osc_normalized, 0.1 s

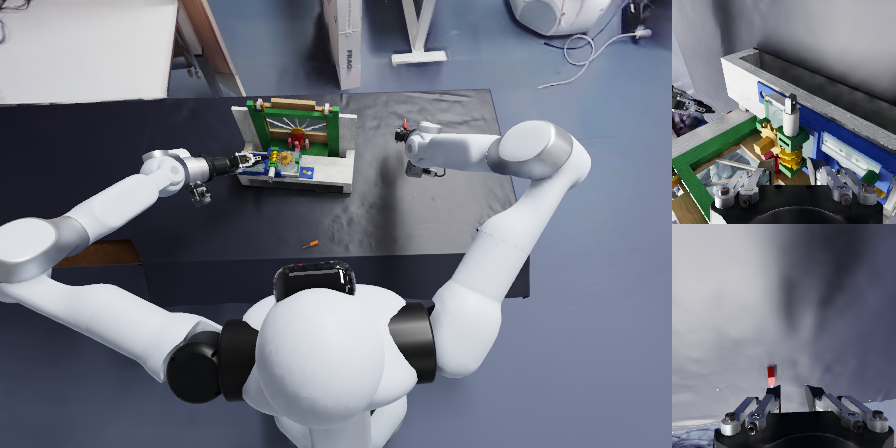R 653 -284 74, 66 1 -75, 12 99 11, 25. L 552 151 151, 40 -71 -58, 12 67 -74, 34. Camera -28 -21 1167, 34 -2 -94, -9 -100 -1

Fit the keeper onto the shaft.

[0.022, -0.021, -0.022, -0.029, -0.003, -0.005, 0.42, 0.000, 0.000, 0.000, 0.000, 0.000, 0.000, 0.24]
